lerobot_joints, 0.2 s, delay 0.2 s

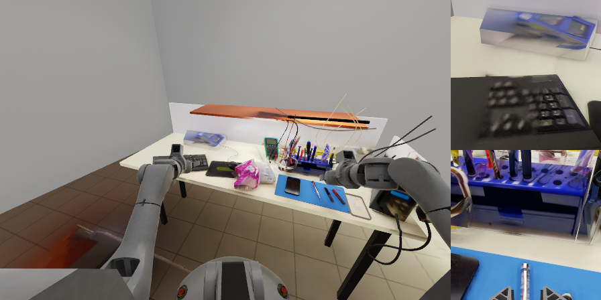R joints -80 -40 11 -110 65 -63 -31, 385 -440 106, 76 -13 -64, -17 -98 -1, 19. L joints 68 0 0 -103 1 55 1, 508 233 129, 89 2 -45, 1 -100 -1, 119. Base. Camera -243 26 587, 89 0 -46, -1 -100 -1
{"right_j1.pos": -80.3, "right_j2.pos": -40.0, "right_j3.pos": 11.2, "right_j4.pos": -109.8, "right_j5.pos": 65.4, "right_j6.pos": -63.0, "right_j7.pos": -31.3, "right_grip.pos": 16, "left_j1.pos": 68.4, "left_j2.pos": -0.3, "left_j3.pos": 0.2, "left_j4.pos": -102.6, "left_j5.pos": 0.6, "left_j6.pos": 55.0, "left_j7.pos": 0.9, "left_grip.pos": 99, "forward.pos": 0.0, "left.pos": 0.0, "turn_left.pos": 0.0}

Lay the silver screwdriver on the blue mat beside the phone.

{"right_j1.pos": -95.5, "right_j2.pos": -40.1, "right_j3.pos": 19.7, "right_j4.pos": -123.9, "right_j5.pos": 70.8, "right_j6.pos": -60.4, "right_j7.pos": -35.8, "right_grip.pos": 16, "left_j1.pos": 68.4, "left_j2.pos": -0.3, "left_j3.pos": 0.2, "left_j4.pos": -102.6, "left_j5.pos": 0.6, "left_j6.pos": 55.0, "left_j7.pos": 0.9, "left_grip.pos": 99, "forward.pos": 0.0, "left.pos": 0.0, "turn_left.pos": -0.1}
